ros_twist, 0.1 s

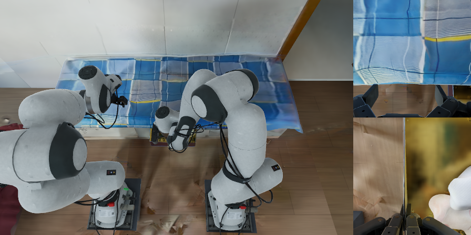R 296 -10 65, -4 -13 -99, 100 -2 -4, 4. L 413 296 297, 19 0 -98, -1 -100 0, 89. Camera -163 -43 1238, 48 1 -88, 2 -100 -1

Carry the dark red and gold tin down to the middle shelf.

right_twist: {linear: {x: 0.018, y: 0.002, z: 0.006}, angular: {x: -0.02, y: 0.04, z: 0.02}}
right_gripper: {position: 0.000}
left_twist: {linear: {x: 0.000, y: 0.000, z: 0.000}, angular: {x: 0.00, y: 0.00, z: 0.00}}
left_gripper: {position: 0.089}
